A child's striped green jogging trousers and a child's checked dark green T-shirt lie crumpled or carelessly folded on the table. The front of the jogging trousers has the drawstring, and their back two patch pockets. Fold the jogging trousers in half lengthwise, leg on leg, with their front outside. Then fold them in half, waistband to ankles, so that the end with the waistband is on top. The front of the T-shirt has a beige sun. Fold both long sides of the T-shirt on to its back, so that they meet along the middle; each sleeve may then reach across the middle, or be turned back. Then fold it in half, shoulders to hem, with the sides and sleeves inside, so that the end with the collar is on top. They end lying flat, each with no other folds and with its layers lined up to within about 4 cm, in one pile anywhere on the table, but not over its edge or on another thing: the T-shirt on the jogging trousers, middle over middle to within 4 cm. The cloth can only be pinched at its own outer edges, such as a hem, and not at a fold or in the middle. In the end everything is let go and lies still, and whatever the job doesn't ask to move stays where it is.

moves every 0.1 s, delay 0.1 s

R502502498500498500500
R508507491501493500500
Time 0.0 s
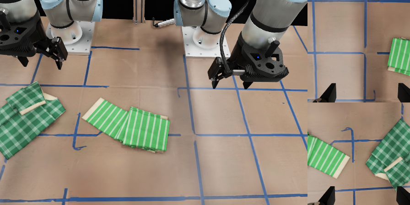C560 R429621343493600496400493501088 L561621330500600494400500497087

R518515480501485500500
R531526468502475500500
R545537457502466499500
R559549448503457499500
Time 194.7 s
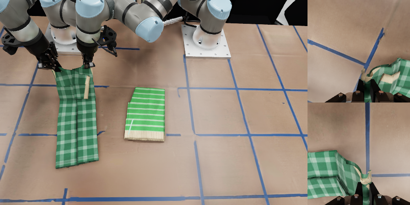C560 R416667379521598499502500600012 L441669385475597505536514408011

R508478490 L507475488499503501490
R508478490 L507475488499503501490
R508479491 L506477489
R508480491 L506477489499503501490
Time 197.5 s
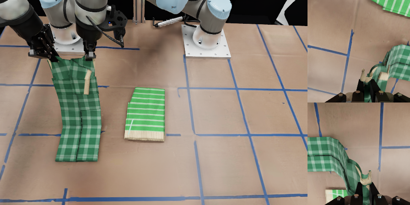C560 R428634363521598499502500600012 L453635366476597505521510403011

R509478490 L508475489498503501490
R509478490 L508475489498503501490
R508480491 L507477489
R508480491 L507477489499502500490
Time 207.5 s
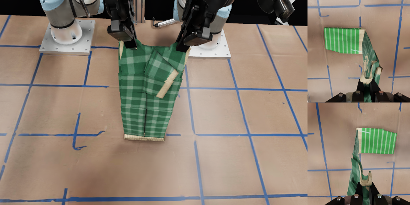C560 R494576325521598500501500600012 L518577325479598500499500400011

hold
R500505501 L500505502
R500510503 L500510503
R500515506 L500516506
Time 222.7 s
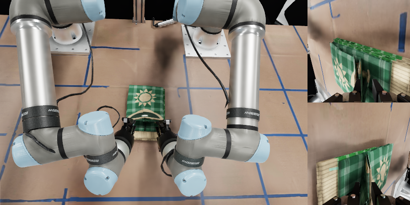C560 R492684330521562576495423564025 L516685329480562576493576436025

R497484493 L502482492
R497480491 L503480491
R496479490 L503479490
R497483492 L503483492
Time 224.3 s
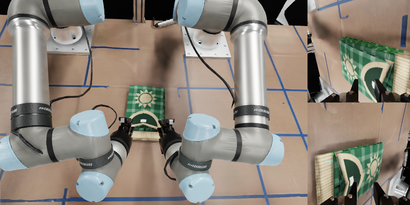C560 R491675325521562576495423564026 L517675325480562576493576436026

hold
hold
hold
hold
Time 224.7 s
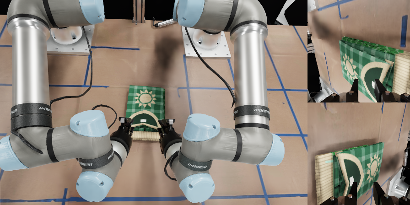C560 R491675325521562576495423564026 L517675325480562576493576436026

hold
hold
hold
hold
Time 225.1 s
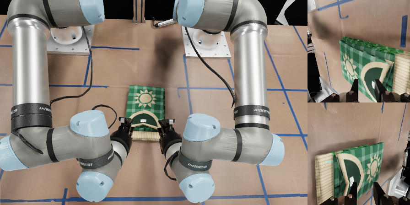C560 R491675325521562576495423564026 L517675325480562576493576436026

hold
hold
hold
hold
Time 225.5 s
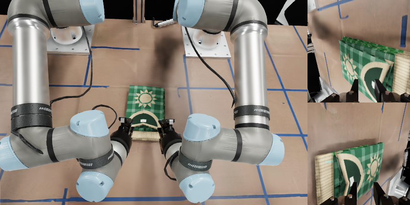C560 R491675325521562576495423564026 L517675325480562576493576436026

done
